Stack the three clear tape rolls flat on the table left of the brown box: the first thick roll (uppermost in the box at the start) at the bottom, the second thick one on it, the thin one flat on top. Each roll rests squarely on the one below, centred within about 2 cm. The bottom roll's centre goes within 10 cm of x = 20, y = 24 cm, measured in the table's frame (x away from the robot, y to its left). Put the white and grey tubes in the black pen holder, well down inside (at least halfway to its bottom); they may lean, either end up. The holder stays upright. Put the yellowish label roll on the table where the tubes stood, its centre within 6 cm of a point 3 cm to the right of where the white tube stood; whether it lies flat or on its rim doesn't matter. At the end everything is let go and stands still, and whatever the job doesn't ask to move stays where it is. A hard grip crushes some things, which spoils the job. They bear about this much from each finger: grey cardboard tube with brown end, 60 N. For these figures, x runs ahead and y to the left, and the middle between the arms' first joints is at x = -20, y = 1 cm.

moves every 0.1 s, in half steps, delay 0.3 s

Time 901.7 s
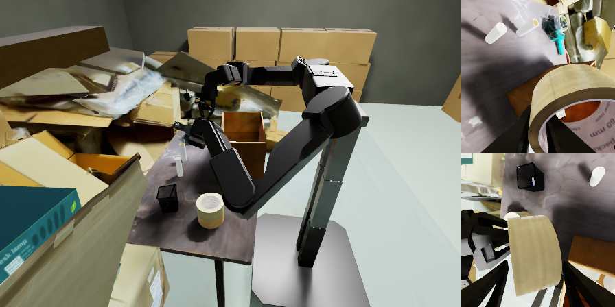C534 R472610472482589458495542591063e514573556 L467623463490566575534432565016e505603360

R506476513
R510450525
R496446553503498506500 L500496486494500499490
R477454574506496513500 L500494470486502498490
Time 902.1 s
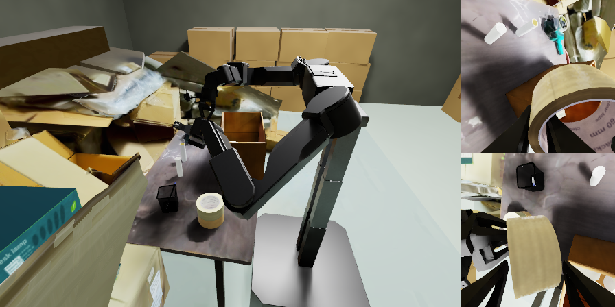C534 R472611472482589458496542591063e515573557 L468623463490566575534432565016e505603360

R475480578509498509500 L494490462484502502490
R473508575511498506500 L491482455482502505490e501466478
R462520570511496508500 L496486448480504503490e501464478
R459526579511498508500 L498486448478504501490
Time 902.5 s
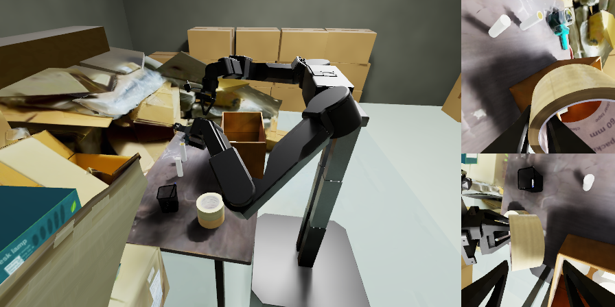C534 R472603481482589458490541591063e519567562 L468624460493570571533435568016e505601359

R469518561509502505500 L494486460484502504490
R471518561509502503500 L495486464484504504490
R467524562511494506500 L501496455480506501490
R461530581511498506500 L498492444476504502490
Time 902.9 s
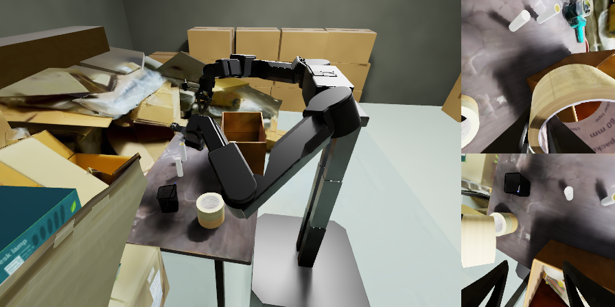C534 R466607493478590463483534593063e524565569 L467622449494580560535445576016e505593354

R470522569509504503500 L494490460484500504490
R473524565509502503500 L499496464484502504490
R471530561509494505500 L506504457480506501490
R465538580511498504500 L504502443476504502490
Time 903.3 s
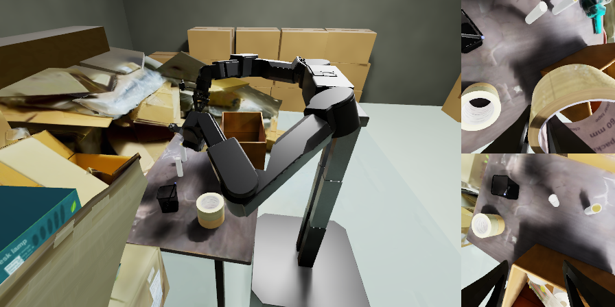C534 R460610501476591466476528593063e527565571 L467622442497586550537454581016e505587351

R472532571508504501500 L498498460484500502490
R473532563508502501500 L505506463486504502490e506456485
R464536558509494507500 L512516456480506501490e508452485
R458546571511496506500 L511516436474504500490
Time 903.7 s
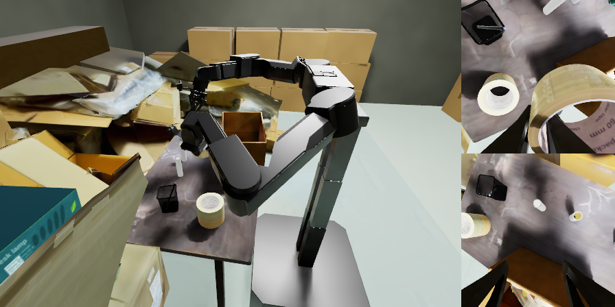C534 R454615512473591470470522593063e529566573 L467623432497593538538466586016e507581348

R472538559508502501500 L504508459484502502490
R468542541509502503493 L509516464484502500490
R455548525511494508493 L514522456480506501490e505464491
R447564524513494504495 L516530445476506500490e508458489
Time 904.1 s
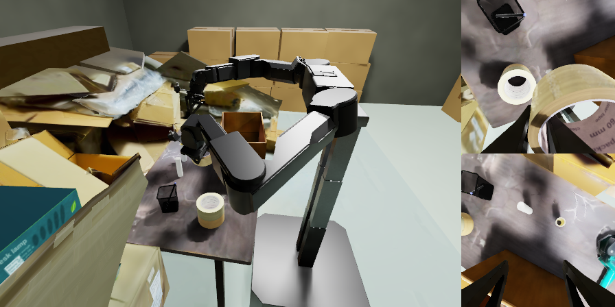C534 R449619519471592472463516592063e529567573 L469626425499596527541476588016e508575346

R464548505508496501500e472526472 L510514460484502500490
R465544495509496503500e471528470 L510518470486502500490
R460548490507492507500 L513526466482506501490
R451554483509492507500 L514532457478504499490e497470505
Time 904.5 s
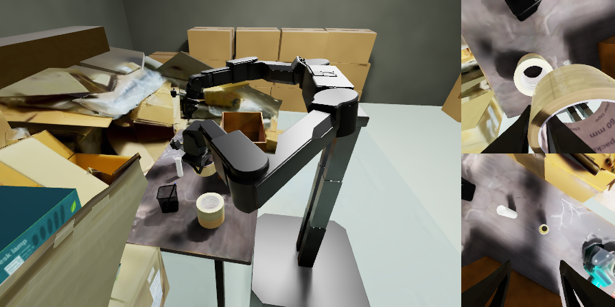C534 R441628525467592477459508591056e526570571 L471631416500599513543488589016e509570345

R463566483507496503500 L511542466486502500490e497478505
R479572493 L505544477494502501490
R493558505503502495500 L506536485
R499550508 L506542487
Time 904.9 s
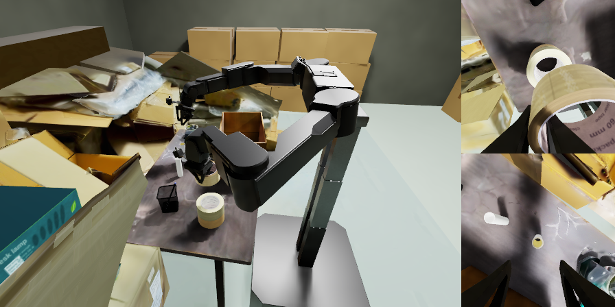C534 R434636522464591479454502589056e521575565 L473638410500600502545498589016e509568345

R494538501 L499538490
R499542496 L499538492
R503544493e496528486 L499534494e491504509
R501534496e497524490 L499526494e491500509
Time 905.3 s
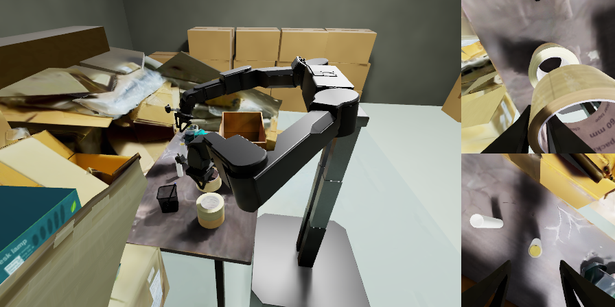C534 R432646523464591480455502589056e518579561 L474644408500600501547499588016e508569345

R497522494 L501520496
R493512495 L492510501
R493506495 L494508503
R497510494 L496512503
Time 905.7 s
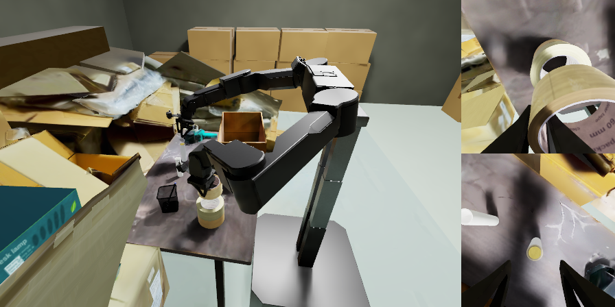C534 R433654523466592481454501589056e518583559 L475651406501600500546500589016e508570346

R497514492 L496516503
R497516492 L500520500
R497512492 L500516500
R497506494 L500510500
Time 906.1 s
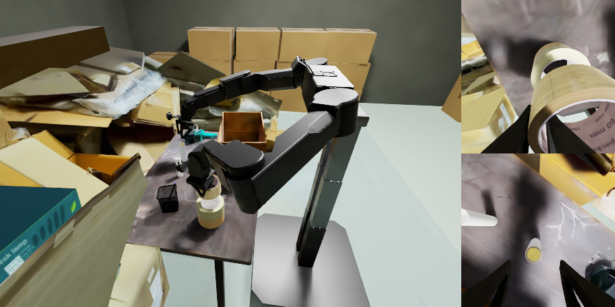C534 R432655523465592481454501589056e518584559 L473651407499600501546500589015e508571346

R497502494 L500506500
R497500494 L500506500
R497500492 L500506500
R497500492 L500504500
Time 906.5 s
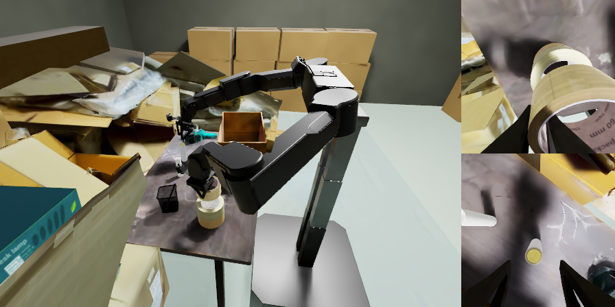C534 R432657523465592481454501589056e517585558 L473653407500600501545499589015e507571346

R497500492
hold
hold
hold
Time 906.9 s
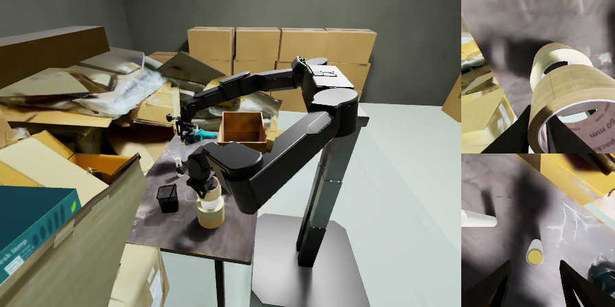C534 R432657522465592481454501589056e517585558 L474653407500600500546499589015e507572347

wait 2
R500518500 L502518502498500500490
R500536500 L502536502
R504548499 L507544503496500501490
R508550499 L506540499
R506544501 L502530502
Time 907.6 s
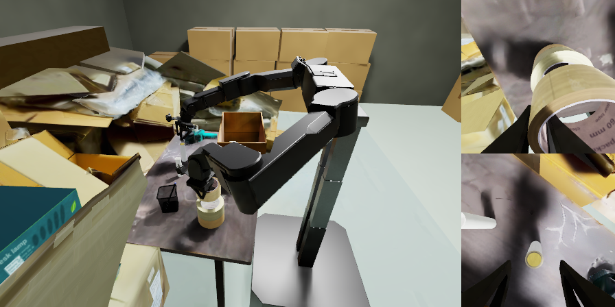C534 R431657522464591481454500589056e517586557 L473655407499600500546500589015e507572347

R505542503 L500526498
R504542501 L498524498
R506542501 L500522498
R504528501 L500514500
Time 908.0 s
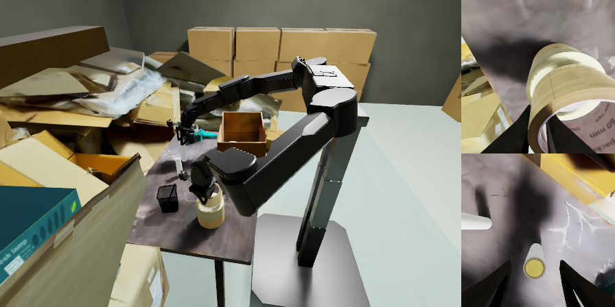C534 R431665522464591480454501589056e516590555 L474663408499600499546502589015e505577349

R504516501 L500504500
R502506502502500500492 L498498500500500500540
R504504499502498500492 L498498500500500500540
R504504497502498500485 L498498500500500500535
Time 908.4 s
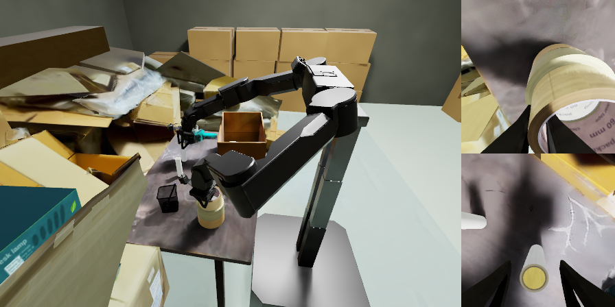C534 R431671522464591480454501589056e515592552 L474666407499600498545502589015e505579350

R504502499502500500485 L498498500500500500515
R502502500500500500485
R501500496500498500485
R502502500500498500485
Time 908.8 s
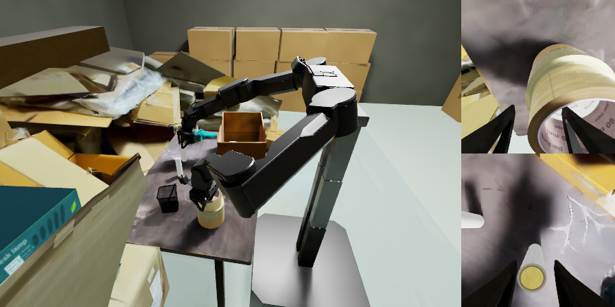C534 R431671523464592482455500589034e515592552 L474666407499600498545502589054e505579350

R502500500500500500485
R502502500500500500492
R502500500500500500492
R502476502500500500492 L500472500
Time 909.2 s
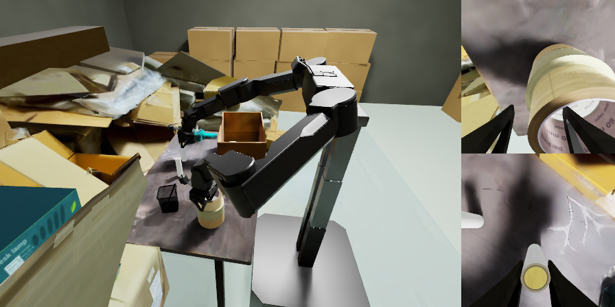C534 R431671522464592481454500589028e515592552 L474666407499600498545502589054e505579350

R500452502 L500444500
R496418503 L493414497505504509500
R486388516499504504490e518462542 L499400492510508513500e541462449
R482378517497504507490e518462540 L503420477513508516500e556474439
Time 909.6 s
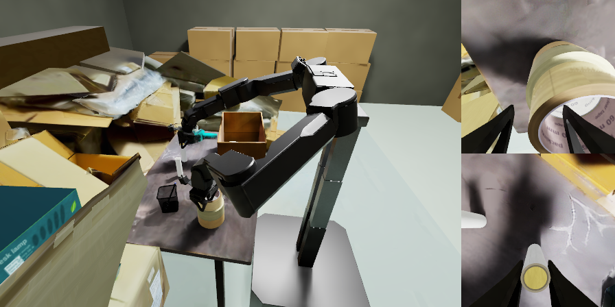C534 R433671520465592481453500588028e515592553 L475664407501600497545502589054e505578349

R482388505495502509490 L501444480515510520500
R488400504497500507490 L507456479513512518500
R489424506497502507490 L502464486510506515500
R489422506497502507490 L500462486510506515500
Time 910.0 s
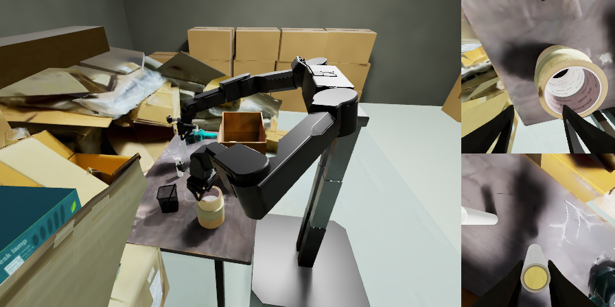C534 R433656521467593482453500588028e518587558 L474650405493600503550501587054e511572342

R494416501 L502460486513512516500
R490396498497502507490 L500452476513510520500
R486414500497502509490 L499464478508504515500
R495432481497498507490e503488508 L502472490508504511500
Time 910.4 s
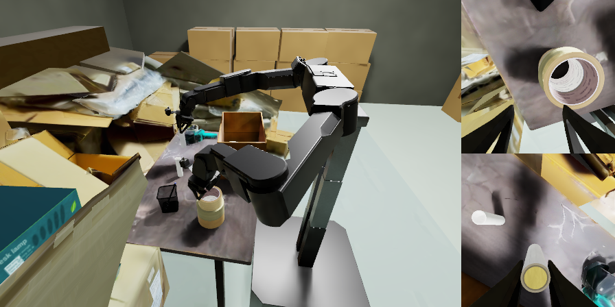C534 R433645520467593482453500588028e518582560 L474645402485598511556499583054e518569336

R507444463496494503490e500494502 L501472496508506511500
R507442440495488505490 L501468492508506513500
R504458461496492503490 L498476488503502510500
R500464447497490505490 L501482494
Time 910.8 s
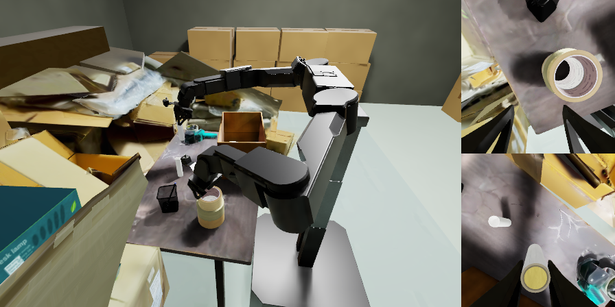C534 R433633517466592482452499588028e519578561 L474640399478596518559499581054e526567330

R502470429497488505490 L501486504
R507474408497484505490 L501488504
R504476431497488505490 L501488506
R507480438498488502490 L501488504
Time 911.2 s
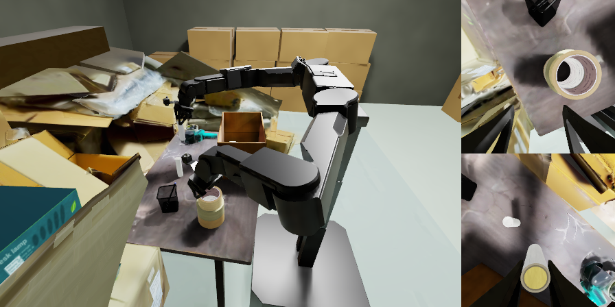C534 R435630510467592480447500585028e518577561 L474638397474595520560500580054e529566328

R507486440498490502490 L501490504
R508486420499486504490 L500494500
R508488430498486502490
R511492436500488502490
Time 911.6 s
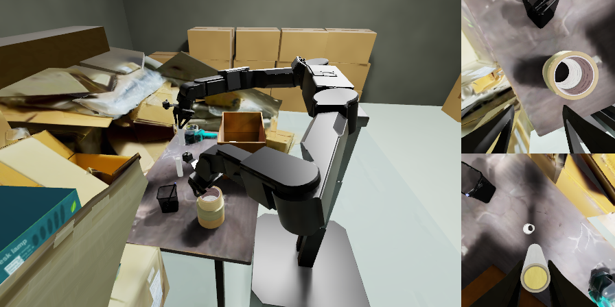C534 R437629498469592476441501581028e515578556 L474637398474594520561500580054e529566328

R509496440500490502490
R513498421500486502490
R510494434500488502490
R508510442500488502490
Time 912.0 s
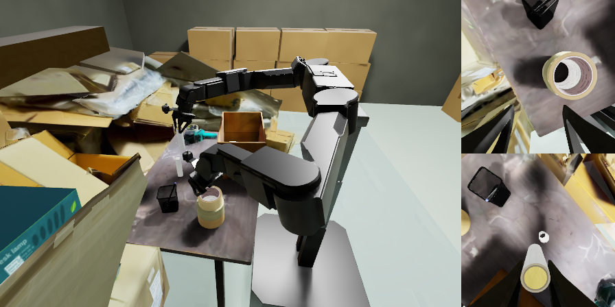C534 R439629485470592473435500576028e511579551 L474637398473594520561500579054e529566328

R505526449500490502490
R506534447500490498490
R503554455500494498490
R492566475e496546470
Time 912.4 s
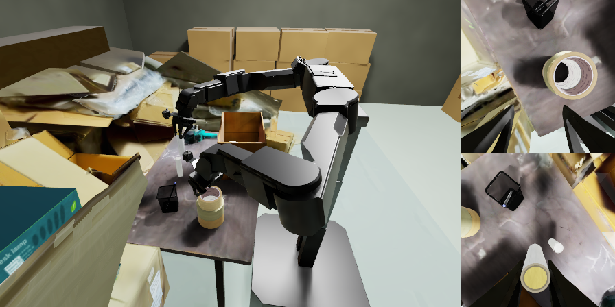C534 R441629474471591472429499570028e509580545 L474637398473594521561500579054e529565328

R491558495e499542480
R493562493497504494490
R483552492
R481542497
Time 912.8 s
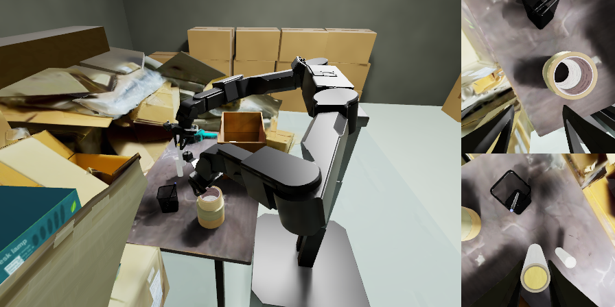C534 R443643467474592472426500567028e507586539 L474637398473594520561500579054e529565328

R490560498
R490568498
R491560497
R494552499
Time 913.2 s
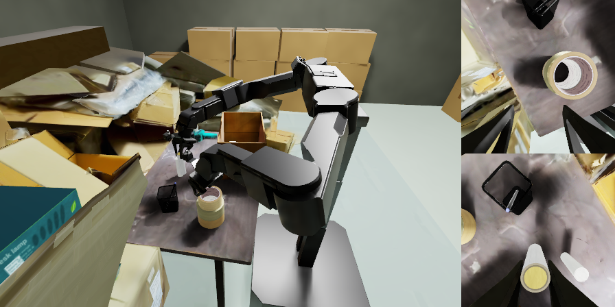C534 R441650465473591469426500567028e507591536 L474637398473594520561500579054e529565328

R490540501e504526483
R492532503e504522487
R496528499
R491516497
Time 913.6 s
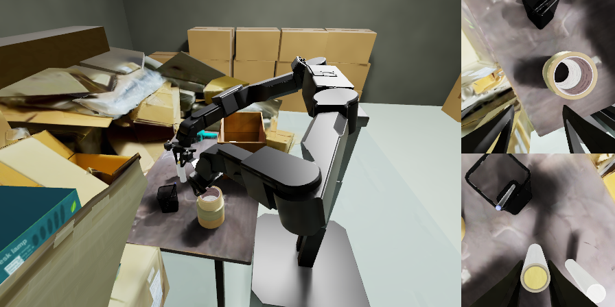C534 R440661464473592470425500566028e507596532 L474637398473594520561500579054e529565328

R490512499
R494510499
R496512499
R494512499
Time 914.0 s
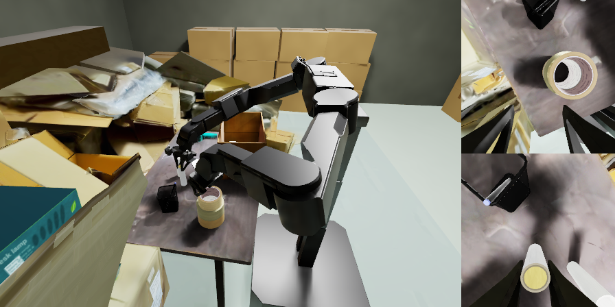C534 R440667464474592470426500567028e507599530 L474637398473594520561500579054e529565328

R496514499
R496516499
R496514501
R496510501
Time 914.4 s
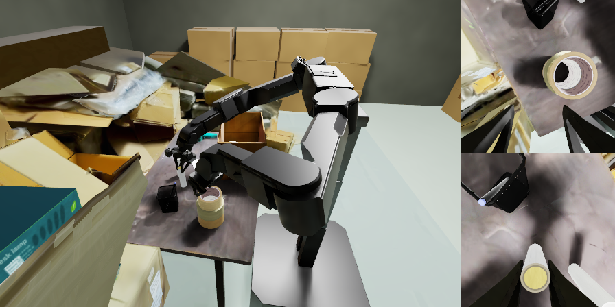C534 R440669464473592470426500567028e507600529 L474637398473594520561500579054e529565328

R496504501
hold
hold
R498502498500500500529
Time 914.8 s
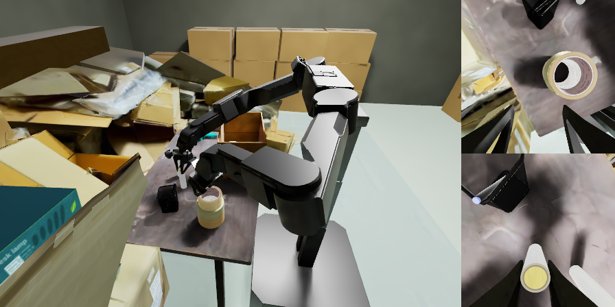C534 R440671464473592470426501567028e507600528 L474637398473594520561500579054e529565328

R498500498500500500529
R498500500500502500521
hold
hold
